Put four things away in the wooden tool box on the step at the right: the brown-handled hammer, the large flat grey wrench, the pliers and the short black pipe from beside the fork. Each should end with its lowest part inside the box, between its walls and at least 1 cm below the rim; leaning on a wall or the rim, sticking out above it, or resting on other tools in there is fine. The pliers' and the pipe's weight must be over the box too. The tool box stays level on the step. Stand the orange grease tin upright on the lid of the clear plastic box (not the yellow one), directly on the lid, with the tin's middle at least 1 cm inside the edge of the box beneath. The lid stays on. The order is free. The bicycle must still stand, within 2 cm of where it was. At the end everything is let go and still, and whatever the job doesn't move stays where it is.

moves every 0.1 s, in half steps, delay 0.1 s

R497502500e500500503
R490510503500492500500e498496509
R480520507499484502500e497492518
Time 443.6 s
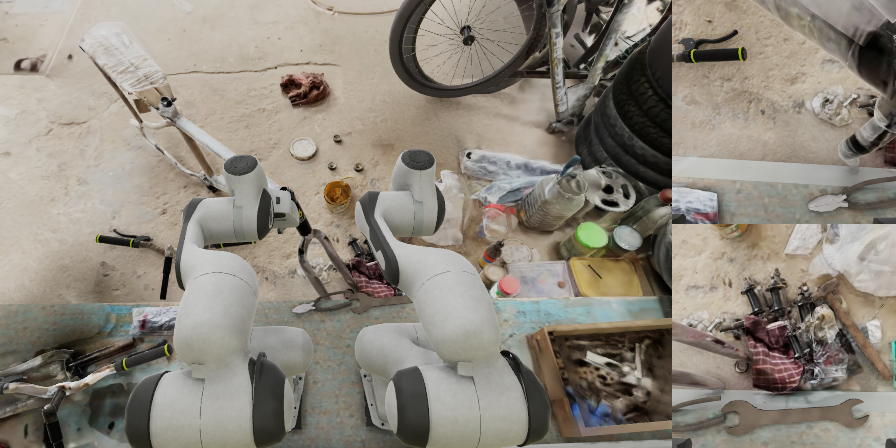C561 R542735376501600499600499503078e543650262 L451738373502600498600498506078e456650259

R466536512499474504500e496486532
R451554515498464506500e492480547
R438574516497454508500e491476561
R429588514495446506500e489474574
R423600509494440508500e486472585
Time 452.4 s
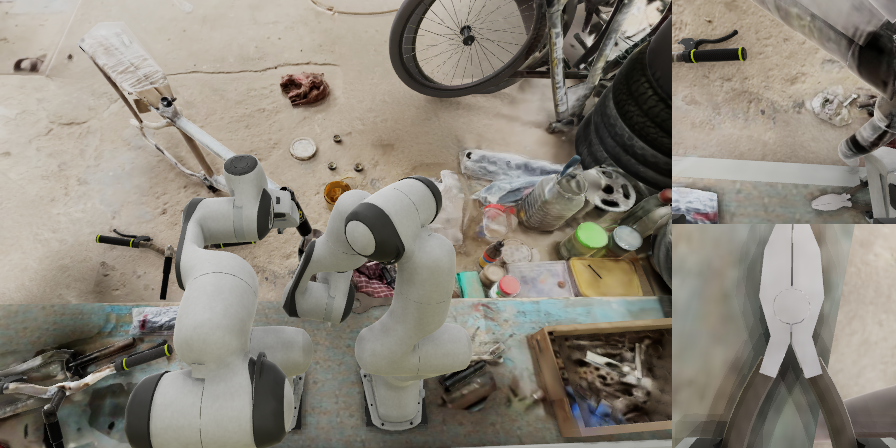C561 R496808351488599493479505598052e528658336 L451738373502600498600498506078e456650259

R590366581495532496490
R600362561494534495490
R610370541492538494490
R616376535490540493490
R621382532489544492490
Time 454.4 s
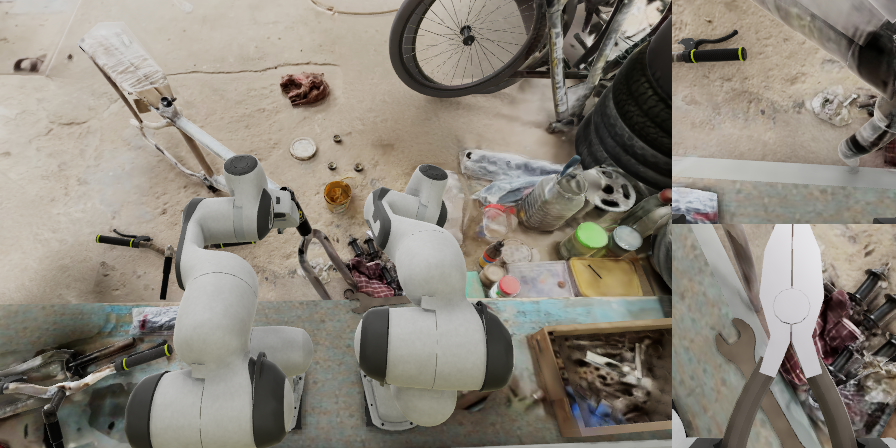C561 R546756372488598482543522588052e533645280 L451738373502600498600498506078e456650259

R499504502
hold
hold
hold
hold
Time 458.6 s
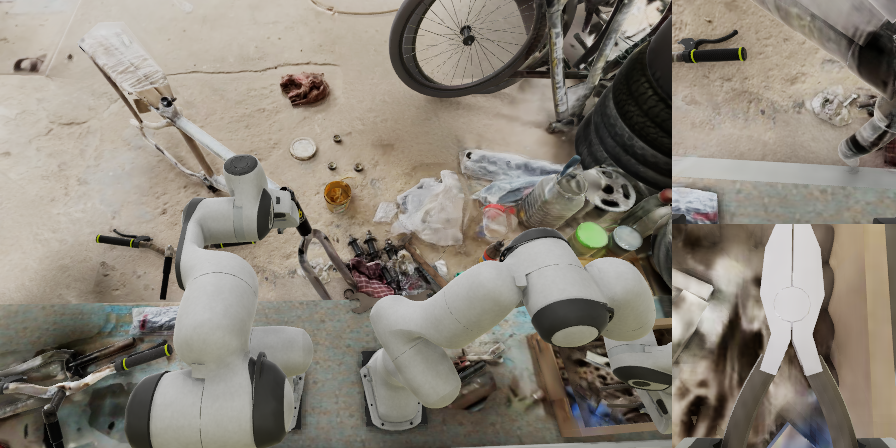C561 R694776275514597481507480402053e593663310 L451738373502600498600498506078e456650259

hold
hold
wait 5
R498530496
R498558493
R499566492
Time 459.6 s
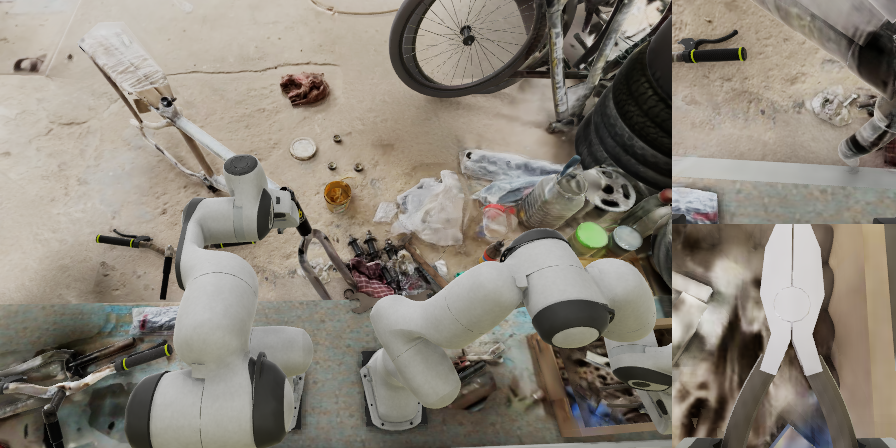C561 R695777275514598483506482402053e594664310 L451738373502600498600498506078e456650259

R498572489
R501570488
R502560491
R505552494
R506542495
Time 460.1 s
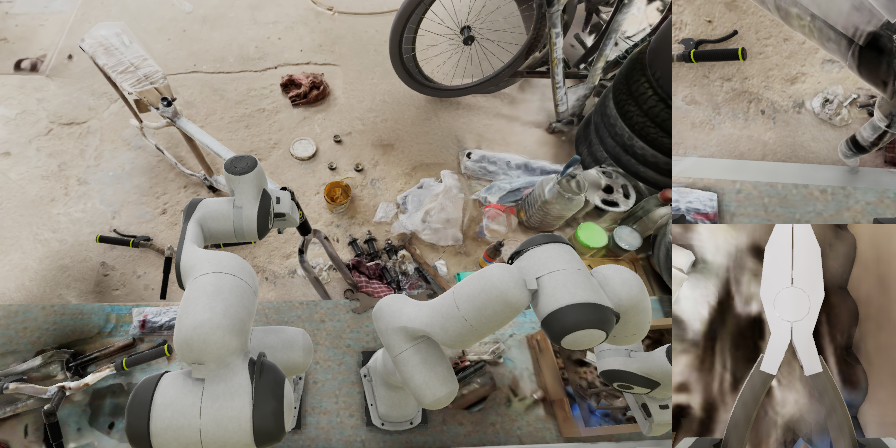C561 R693789274513598483505482402053e599668310 L451738373502600498600498506078e456650259

R508534496
R508528496
R506524495
R506520495
R506518495
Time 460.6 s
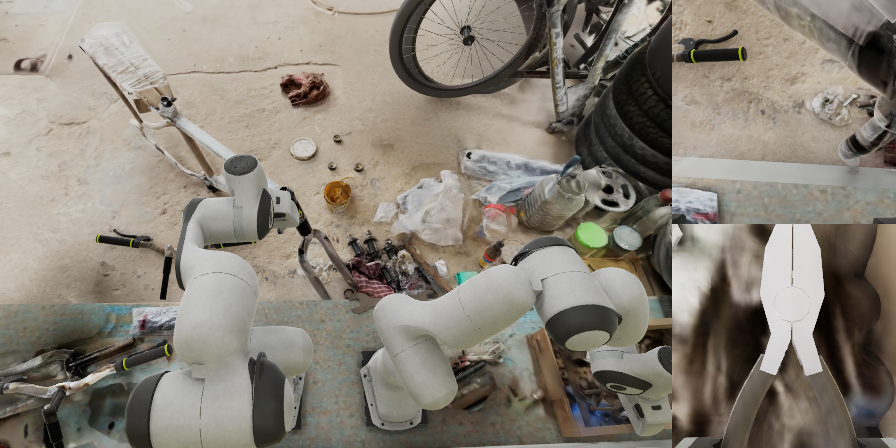C561 R694794274513598483505482402053e602671310 L451738373502600498600498506078e456650259

R506514495
R506510495
R506508495498496499518
R504508495498496499518
R504508495497496500518
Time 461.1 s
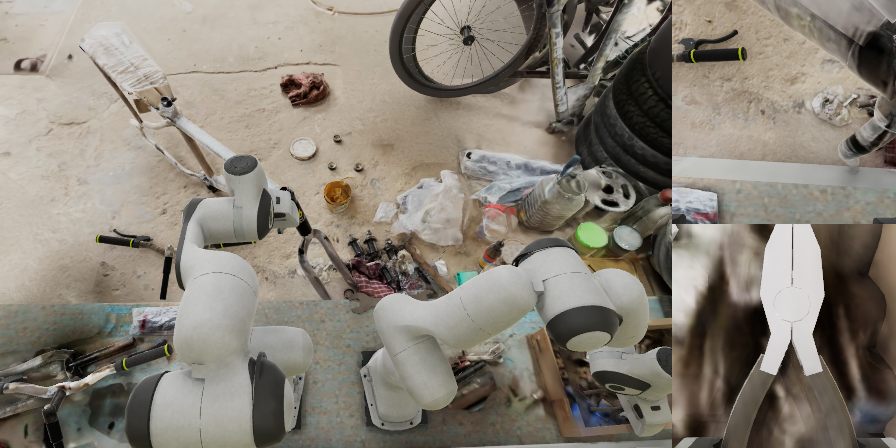C561 R694794274514597483506482402066e603672310 L451738373502600498600498506078e456650259

R500508497
R498508499
R497504500
R497504500
R494466505
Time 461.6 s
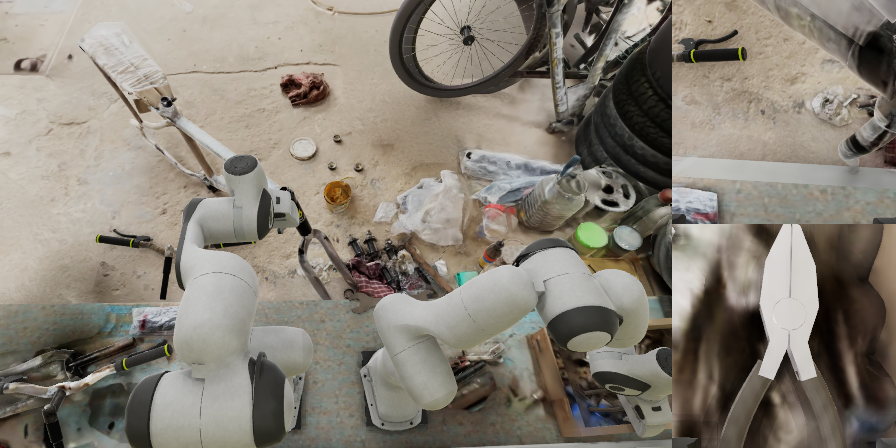C561 R695795274514597482507481402071e602671310 L451738373502600498600498506078e456650259

R492426511
R483392525
R473364539
R456354555505504504500
R439356564505506504500
R426368572506506505500
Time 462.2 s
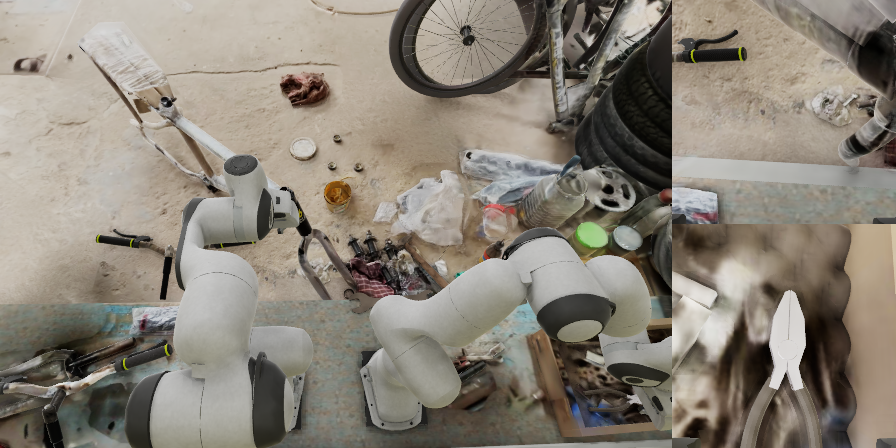C561 R697776279517597480509478403071e594664312 L451738373502600498600498506078e456650259

R418378576505506506500
R426418554505506506500
R437452533506506505500
R447482510505506506500
R455498496502506507500
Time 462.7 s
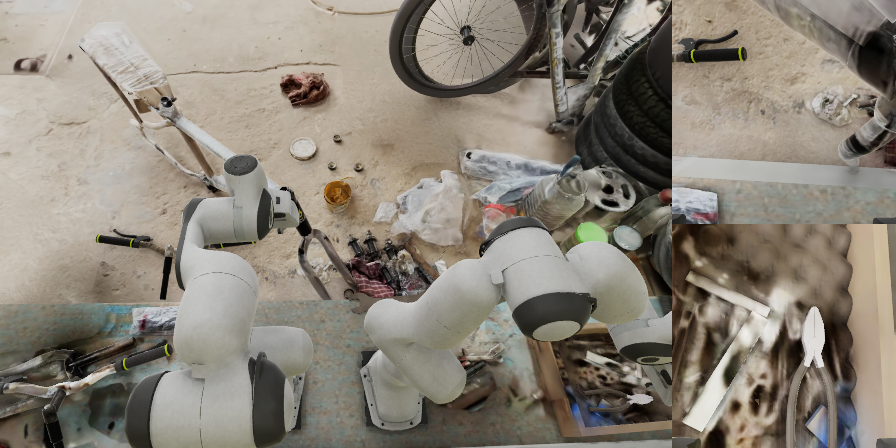C561 R691760289517597482509480402071e581655310 L451738373502600498600498506078e456650259

R461500495501506506500
R466498499501504506500
R472496504
R479494504
R490494503
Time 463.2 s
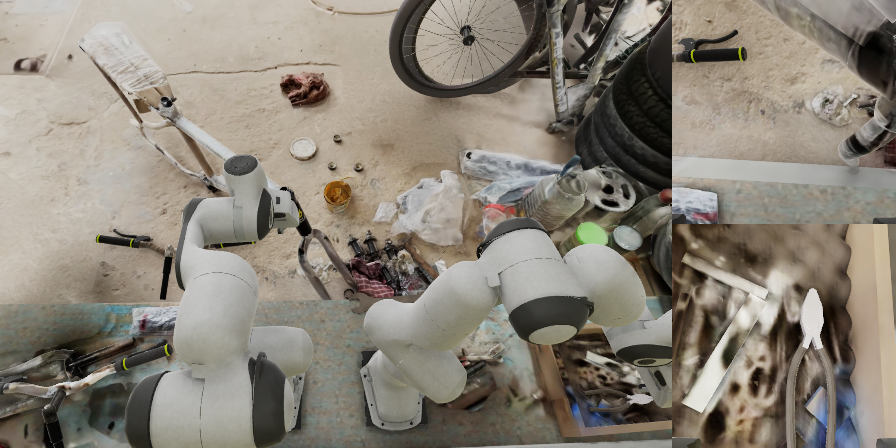C561 R687761288514597482507480402071e579653309 L451738373502600498600498506078e456650259

R497496500
hold
hold
R503502500
R503504500
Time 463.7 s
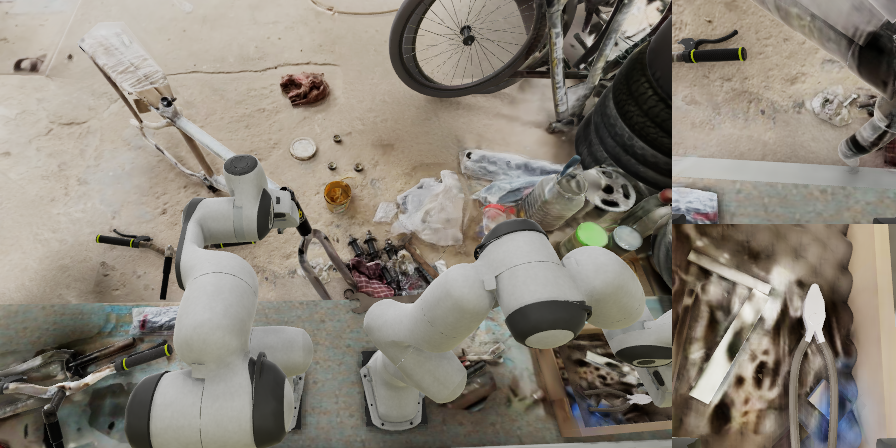C561 R686760289514597482507481402071e577652308 L451738373502600498600498506078e456650259

R503504500
R504504498
R504502498
R504502498
R504502498
R504502498
R504502498
R504502498
R506500499
R506498499
R506498499
R506498499
R503498500
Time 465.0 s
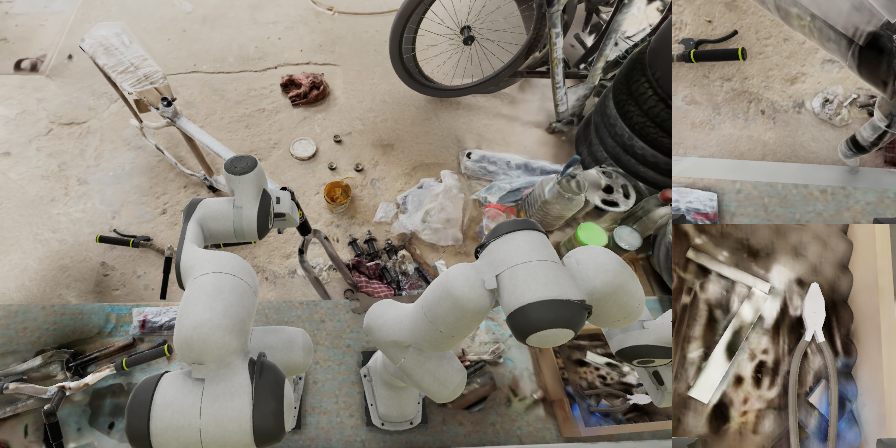C561 R686760288514597482507481402071e577653308 L451738373502600498600498506078e456650259

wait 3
R494508518503500500500e499500504
R476526567509500504500e493500512
R441554641518498509500e485498524
R390586721528498516500e472496537
R400576685524498515500e474496531
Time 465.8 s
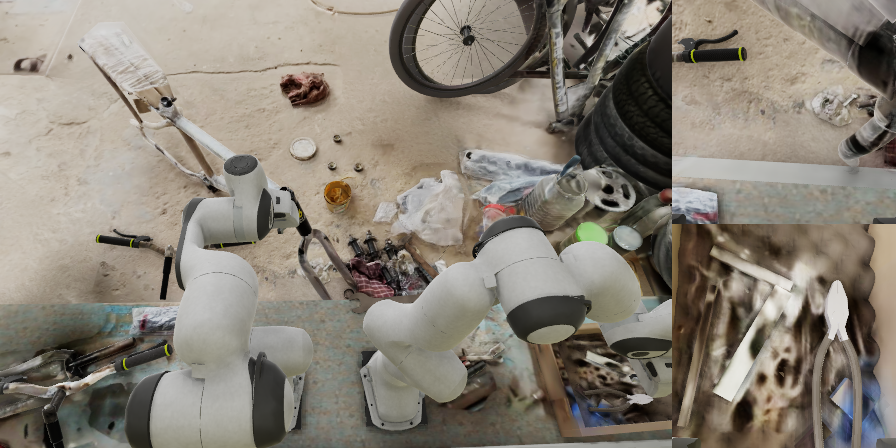C561 R682765302511599487509486401071e576653311 L451738373502600498600498506078e456650259

R352588714525498519500e465492533
R297594728528500526500e452490534
R331572670523502520500e457488520
R271578683521500526500e444486520
R334546613515502516500e456484502
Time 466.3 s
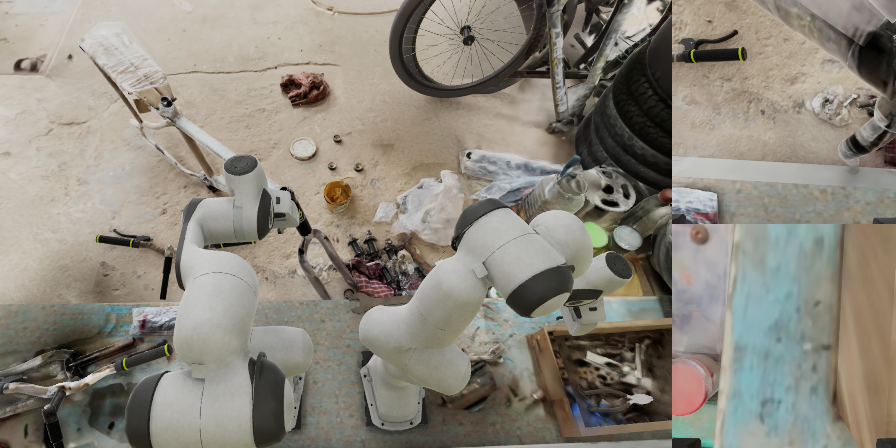C561 R653783342495600499512500401071e571653321 L451738373502600498600498506078e456650259

R270556622515502526500e443482502
R209562613511504531500e430480502
R257546582509504524500e441480495
R220548554501502526500e429480494
R210542511493504525500e427480487
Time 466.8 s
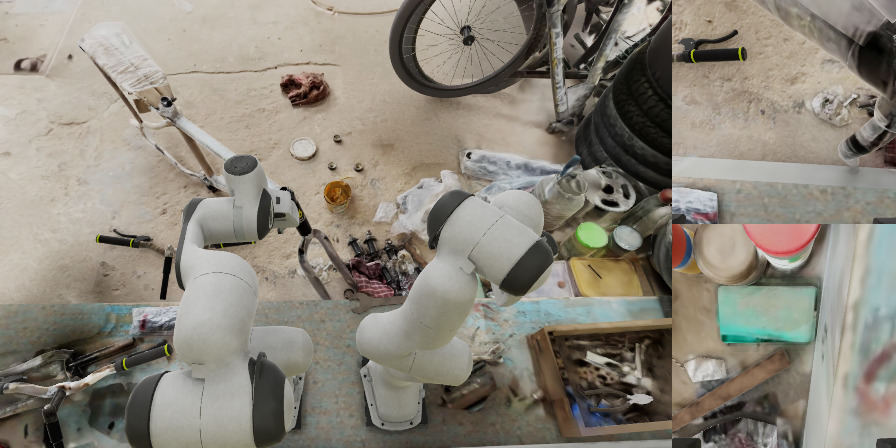C561 R609795363477597502511505401071e561652326 L451738373502600498600498506078e456650259

R280526492495504519500e445480480
R278522462490504517500e441480475
R294518434485504514500e445480470
R303514416484504511500e447480467
R335508410485502506500e454482465
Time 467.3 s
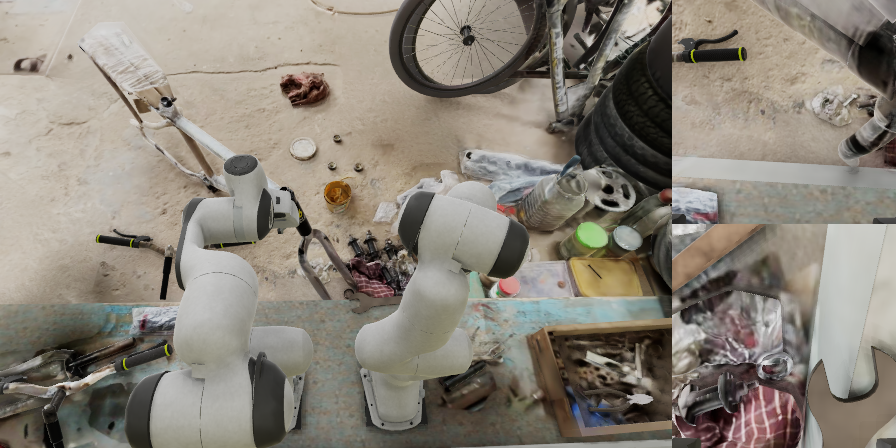C561 R567803359463593493509496400071e551651328 L451738373502600498600498506078e456650259

R388500425489502502500e467482465
R441492452e484484465
R474488475
R490488487506504499500
R493488492506504499500
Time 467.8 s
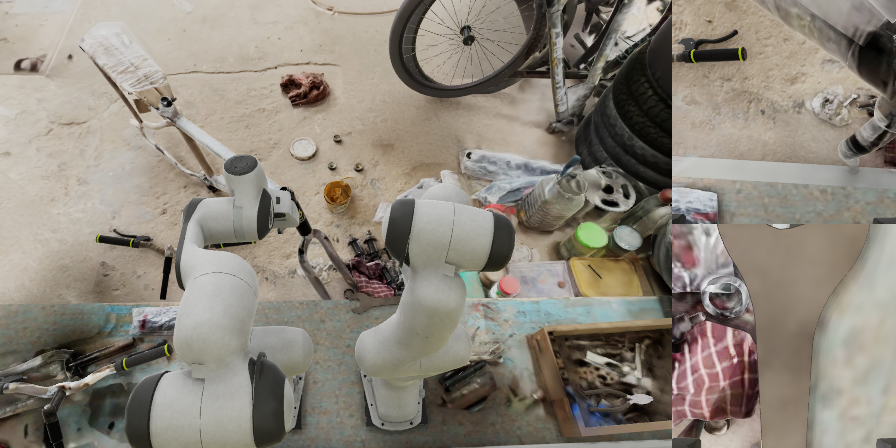C561 R554804351462592487509489401071e546650327 L451738373502600498600498506078e456650259

R494490491
R493490490
R494490491
R495492494
R498494496
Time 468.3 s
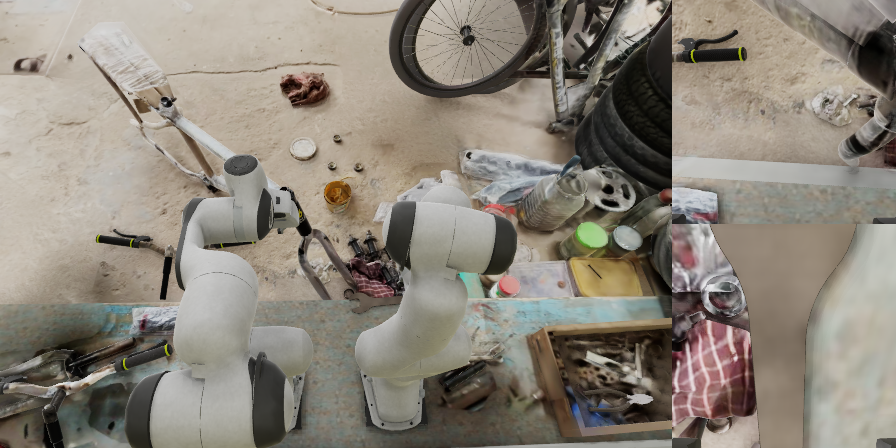C561 R553803350463592488508491401071e546649325 L451738373502600498600498506078e456650259

hold
hold
hold
R502504501
R502504501
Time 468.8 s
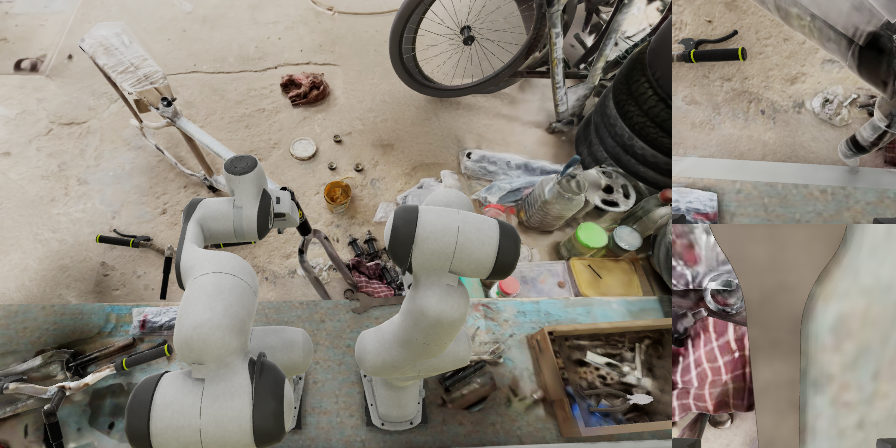C561 R553802349462592490508492401071e546649323 L451738373502600498600498506078e456650259

R502504501
R502504501
R502504501
R502504501
R502504501
R502504501
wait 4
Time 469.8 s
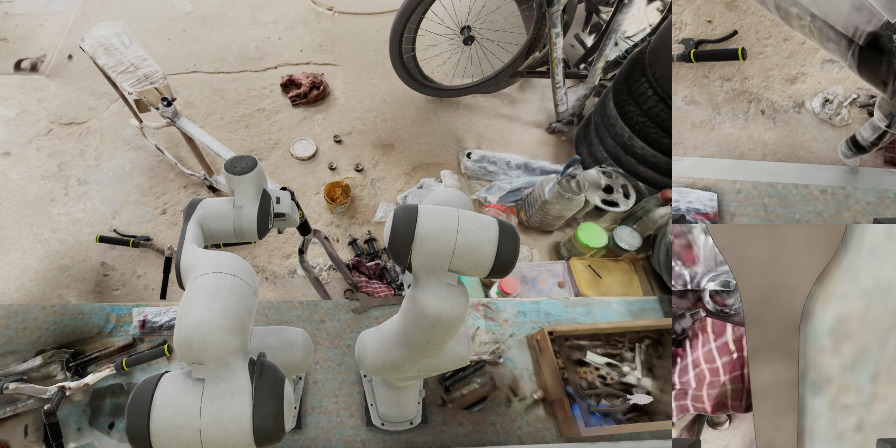C561 R553803349462592489508492401071e546649324 L451738373502600498600498506078e456650259

hold
hold
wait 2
R493502500503500500481
R487506500506500499481
R484508501508500499494
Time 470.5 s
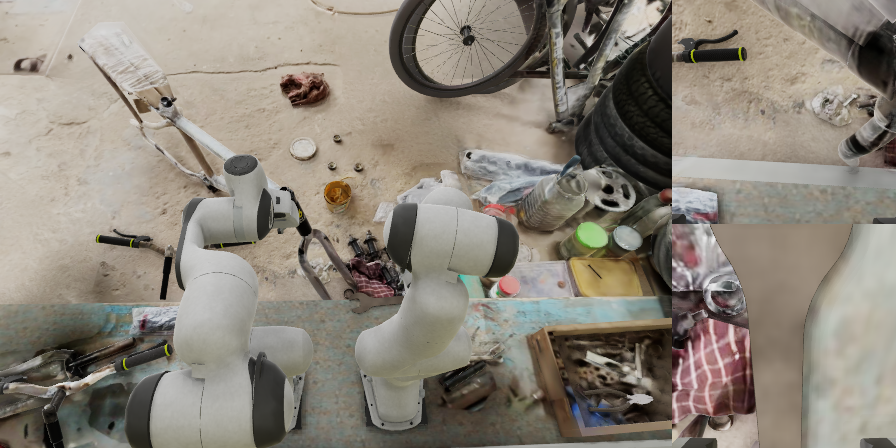C561 R553803350462592491508493401042e546649325 L451738373502600498600498506078e456650259

R484512501508500496509
R486512499509498494500
R488514499506498495500
R490516500504498495500
R493518500504498495500
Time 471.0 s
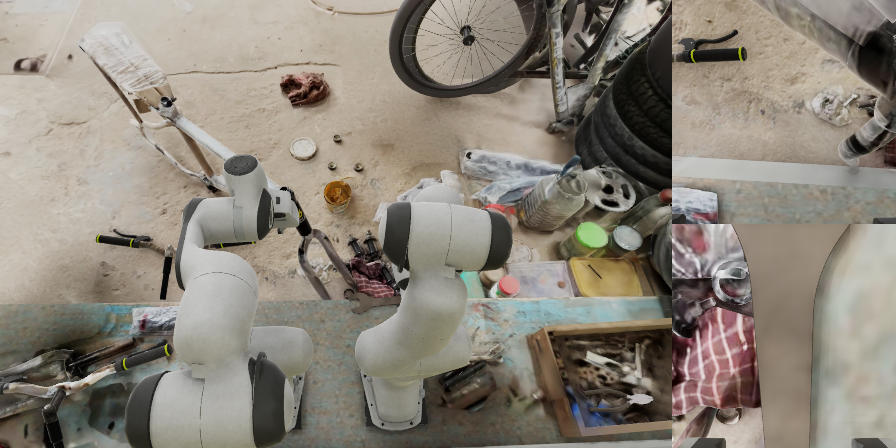C561 R549805350462592496507498400051e544650327 L451738373502600498600498506078e456650259

R496518502
R497518500
R497520500
R497518500
R497518500
